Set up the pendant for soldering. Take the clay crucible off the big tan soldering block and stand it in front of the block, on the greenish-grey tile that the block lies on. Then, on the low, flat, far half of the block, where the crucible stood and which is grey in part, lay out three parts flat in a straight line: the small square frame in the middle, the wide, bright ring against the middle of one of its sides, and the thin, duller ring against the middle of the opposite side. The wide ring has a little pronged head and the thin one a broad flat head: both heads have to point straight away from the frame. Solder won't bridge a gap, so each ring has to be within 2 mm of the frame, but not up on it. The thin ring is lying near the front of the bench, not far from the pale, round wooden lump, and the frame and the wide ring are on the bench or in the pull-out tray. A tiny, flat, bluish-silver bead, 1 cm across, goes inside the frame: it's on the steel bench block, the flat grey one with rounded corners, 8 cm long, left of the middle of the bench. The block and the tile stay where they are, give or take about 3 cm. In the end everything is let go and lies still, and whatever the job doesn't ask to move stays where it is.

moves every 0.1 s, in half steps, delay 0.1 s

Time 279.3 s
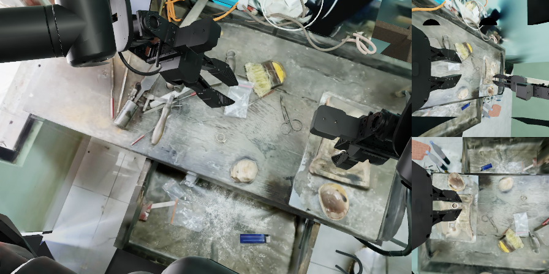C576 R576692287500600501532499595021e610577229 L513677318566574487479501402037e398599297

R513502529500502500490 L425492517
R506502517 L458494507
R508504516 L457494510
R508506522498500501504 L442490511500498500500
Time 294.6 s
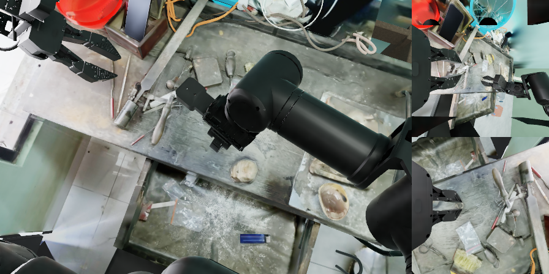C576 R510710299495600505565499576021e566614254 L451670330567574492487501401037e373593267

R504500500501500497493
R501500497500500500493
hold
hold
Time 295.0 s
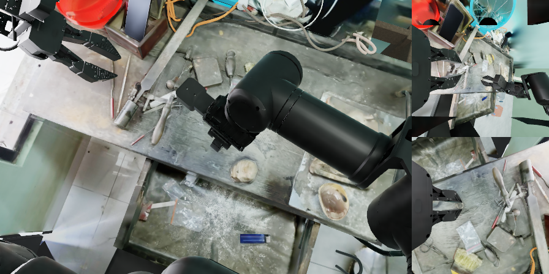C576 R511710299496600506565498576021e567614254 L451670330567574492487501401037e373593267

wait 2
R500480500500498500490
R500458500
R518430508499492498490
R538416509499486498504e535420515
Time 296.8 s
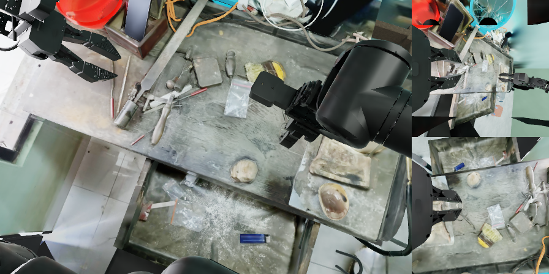C576 R550695299497600502547500588021e594588246 L451670330567574492487501401037e373593267

R575498502501492497490
R575498502499492498490
R575498502499494496504
R575498502500494496500
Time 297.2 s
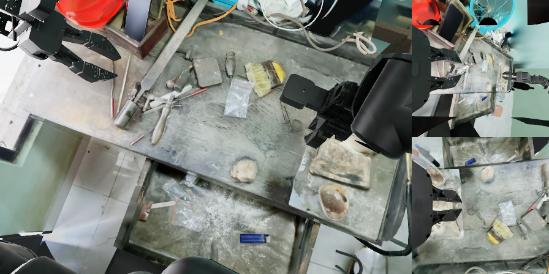C576 R565696299498600501542500591021e601584241 L451670330567574492487501401037e373593267

R574498504501494497490e529496470
R569498502499494498490e527498471
R545500500
R536500499500498500504
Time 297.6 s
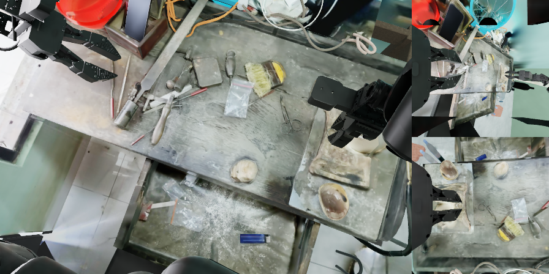C576 R577696299500600501538500593021e605583236 L451670330567574492487501401037e373593267

R534496505
R536496504501498497490
R527496505
R522496502
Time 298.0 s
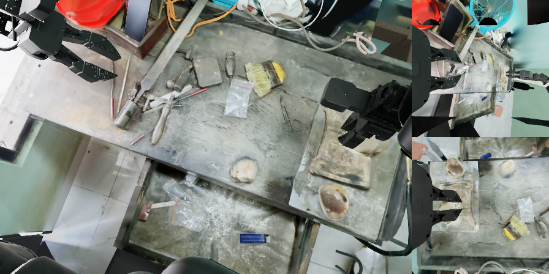C576 R583696299500600501536500593021e607582233 L451670330567574492487501401037e373593267

R520498503500498500504
R518498504
R518496504502498499490
R518496504
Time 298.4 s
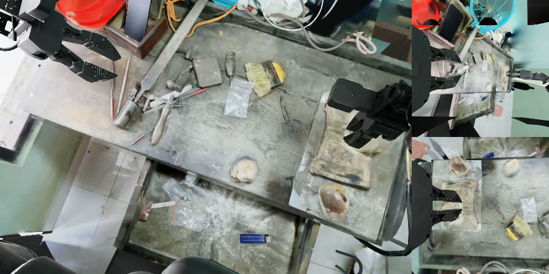C576 R586696299500600500535500594021e608582232 L451670330567574492487501401037e373593267

R513496501
R507496502
R504496505
R503498503
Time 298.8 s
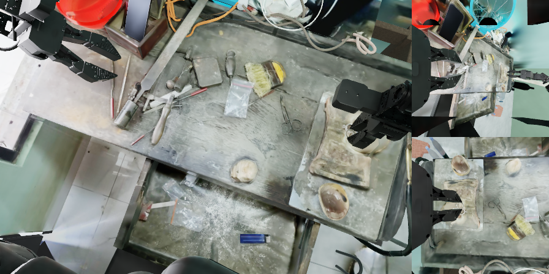C576 R588696299500600501535499594021e609582231 L451670330567574492487501401037e373593267

R503498503
R501498504
R501498504
R501498502
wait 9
Re507524491
Re516552479
R497504497e517568472
R492506495e513572472
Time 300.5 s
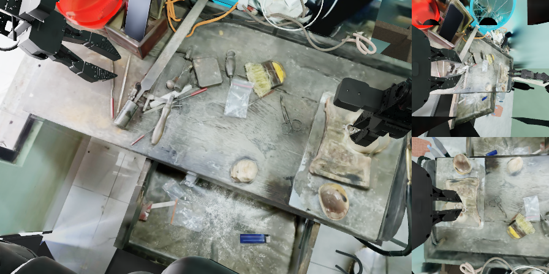C576 R590695300502600502534498594021e610587229 L451670330567574492487501401037e373593267

R492506495e509574473
R492506495497502503504e503576473
R493506494e498576473
R494508496500502504490e494574472
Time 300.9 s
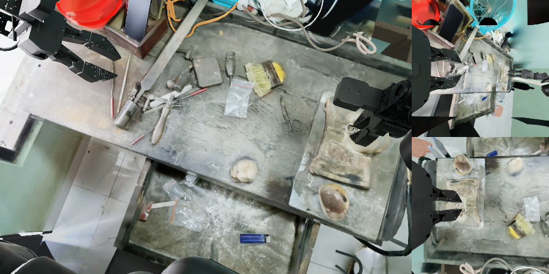C576 R589694300502600501533499594021e612600224 L451670330567574492487501401037e373593267

R495508493
R495508493
R499502496500502500504
R501502497500502500490
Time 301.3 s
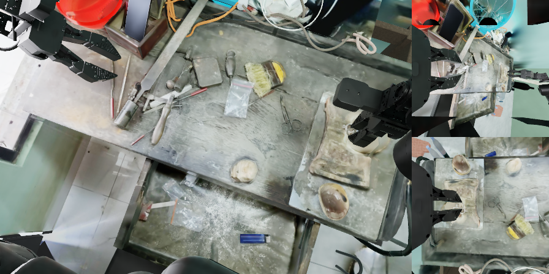C576 R589695300500600501534499594021e611608221 L451670330567574492487501401037e373593267

R499502498500500500493
R501502497498500501493
R501502497498500501493
R518504497
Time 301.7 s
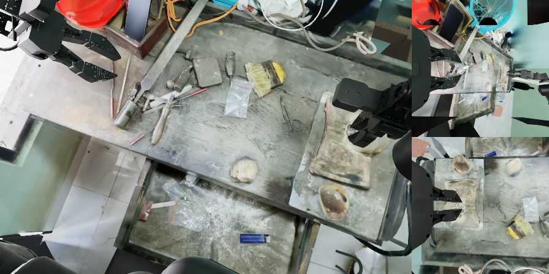C576 R588695300500600501534499594022e611608221 L451670330567574492487501401037e373593267

R533506498
R552510498
R554512497
R548512497
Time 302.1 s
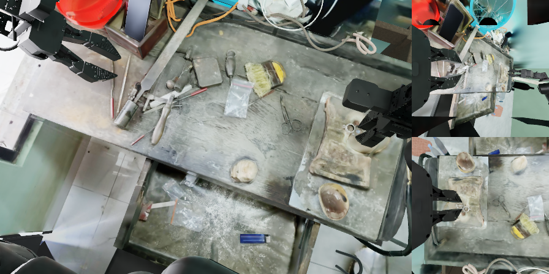C576 R595697300500600501533499594022e612608219 L451670330567574492487501401037e373593267

R539510496
R522508496
R515512494
R511516496
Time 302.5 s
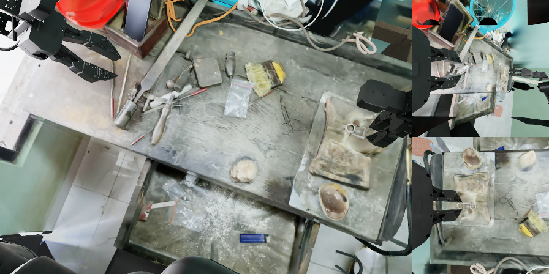C576 R601698300500600501533499594022e613608218 L451670330567574492487501401037e373593267

R513518495
R513516495
R511516496
R509516497
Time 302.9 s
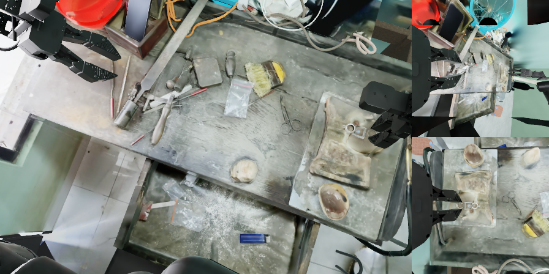C576 R603700300500600501534499594022e613608218 L451670330567574492487501401037e373593267

R509516495
R505512496
R502508495
R500504496
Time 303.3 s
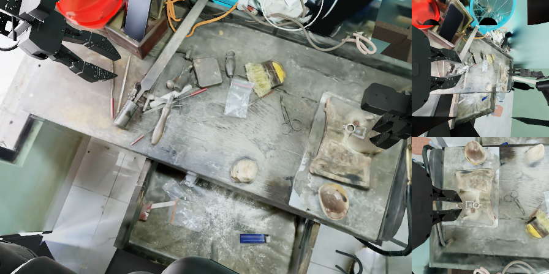C576 R605702300500600501534499594022e613609218 L451670330567574492487501401037e373593267

R499504496
R499504496
R499504496
R499504496
R499504496
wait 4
R498500501500498500490
R494502502500496500490
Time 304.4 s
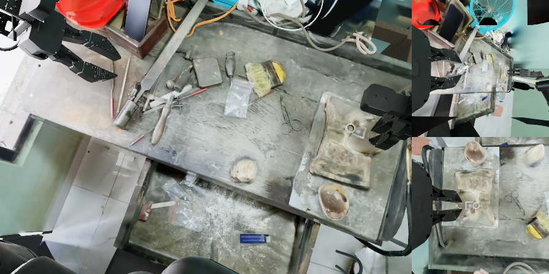C576 R604702299500600500534500594022e613609218 L451670330567574492487501401037e373593267

R493502503500494500490
R494502502
R498500501500496500490
R498500501
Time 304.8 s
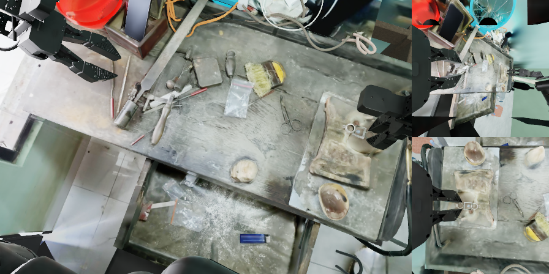C576 R603703300500600500531500595021e612609218 L451670330567574492487501401037e373593267

hold
hold
hold
R500500500500498500504
R500500500500498500508
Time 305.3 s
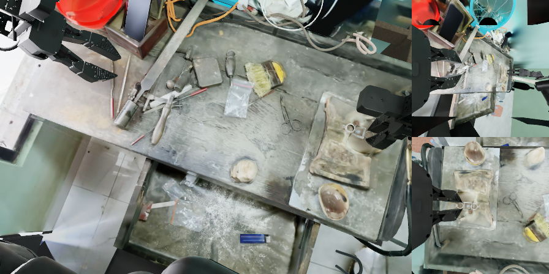C576 R603703300500600500530500595021e612609218 L451670330567574492487501401037e373593267

R498500501
R498500501500500500514
R498500501500500500510
R500498500500500500507
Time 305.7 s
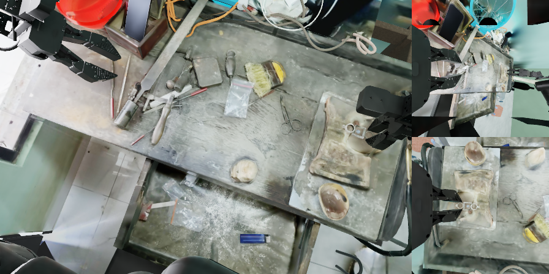C576 R603703300500600500530500596027e612610218 L451670330567574492487501401037e373593267

hold
hold
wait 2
R504488500
R506478500
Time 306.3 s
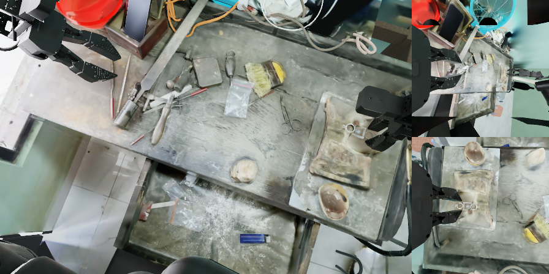C576 R602703300500600500529500596031e612609218 L451670330567574492487501401037e373593267

R506468500500506496500
R503464501499510492500
R485446501498514488513
R473432497494518485513
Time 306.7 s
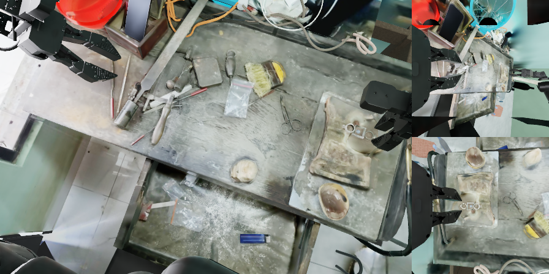C576 R604697299504600498536500593032e613607219 L451670330567574492487501401037e373593267

R461432499497516486516
R463440499498514488510
R478466498498506494506
R491486505
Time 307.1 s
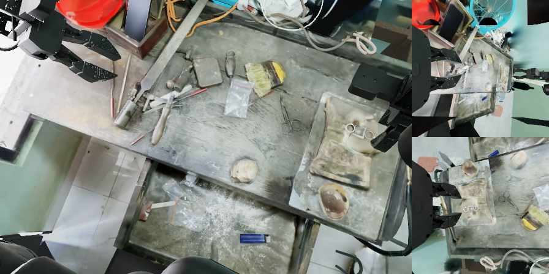C576 R598685297512599494546500589048e611603224 L451670330567574492487501401037e373593267

hold
hold
hold
hold
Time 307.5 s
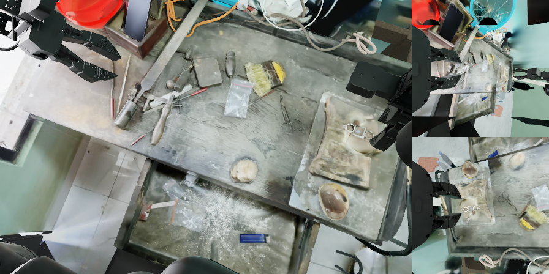C576 R597684297512599494546499589049e611602225 L451670330567574492487501401037e373593267

hold
hold
hold
hold
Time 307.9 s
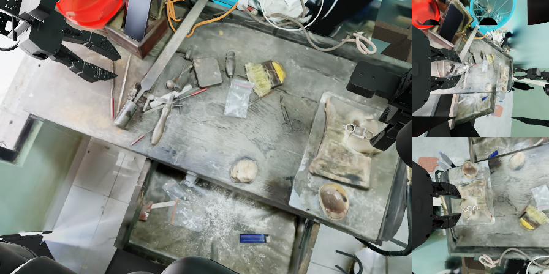C576 R597684298512599494546499589049e611602225 L451670330567574492487501401037e373593267

hold
hold
hold
hold
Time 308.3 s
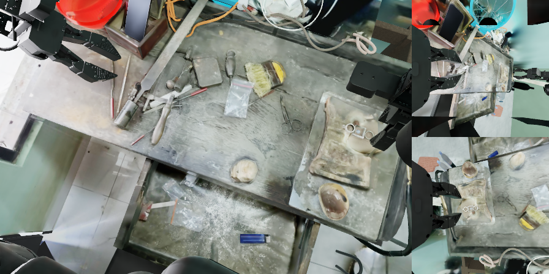C576 R597684298512599494546499589049e611602225 L451670330567574492487501401037e373593267

done
